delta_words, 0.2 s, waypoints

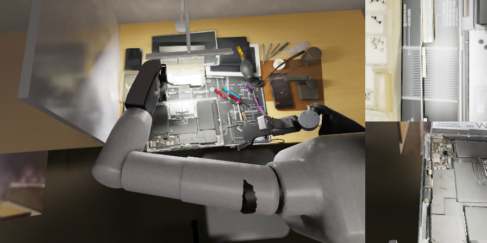R 186 809 187, -87 49 -9, -11 0 99, 70. L -80 881 392, 2 98 19, 8 19 -98, 10. Camera 899, 0 96 29, 100 0 0

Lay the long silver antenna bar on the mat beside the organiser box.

R right 0 tipaway 0 open 1 L down 2 tipaway 0 close 10
